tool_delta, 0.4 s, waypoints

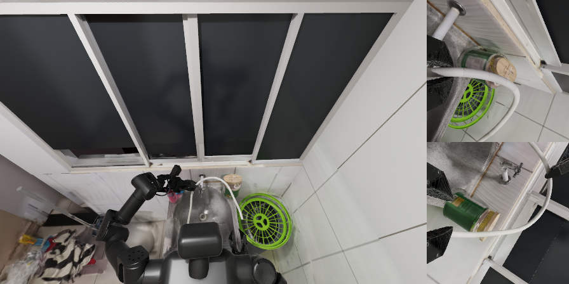R 143 1127 277, -10 11 99, 86 -49 14, 39. L -101 1037 522, 77 59 25, 45 -22 -87, 13. Camera 1318, 1 76 65, 100 -1 0

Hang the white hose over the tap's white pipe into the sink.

R500500500500500500501 L481430490503480505487
